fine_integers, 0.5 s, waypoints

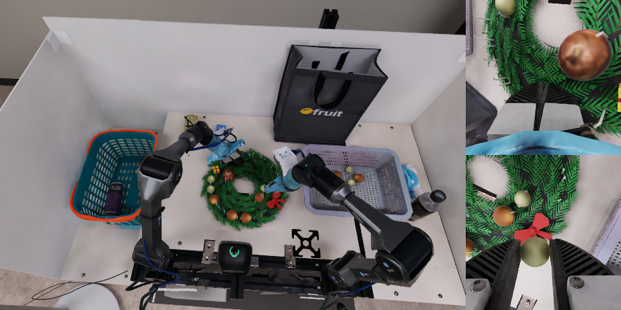R 239 -104 152, 24 11 -97, 41 -91 -1, 27. L 385 43 33, -1 -60 -80, -19 79 -58, 0. Camera -136 42 974, 51 3 -86, 6 -100 1
23925,-10442,15205,-29842,-6459,-3948,2717,38461,4281,3318,2805,-29045,9580,0

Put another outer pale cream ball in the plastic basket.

28337,-30615,13372,-31154,150,-4147,1982,37676,5175,573,2881,-28997,8793,0
